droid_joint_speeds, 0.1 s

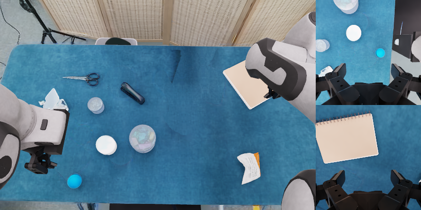R joints -4 17 -11 -116 4 133 8, 576 -403 166, 0 0 -100, -94 -33 0, 85. L joints -1 -40 0 -154 -1 112 45, 322 240 298, -4 -2 -100, -100 2 4, 85. Camera 212 -27 884, 37 0 -93, 1 -100 1

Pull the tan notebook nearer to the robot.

[-0.13, 0.45, 0.04, 0.50, 0.08, -0.05, -0.26, 0.00, 0.00, 0.00, 0.00, 0.00, 0.00, 0.00, 0.00, 0.00]
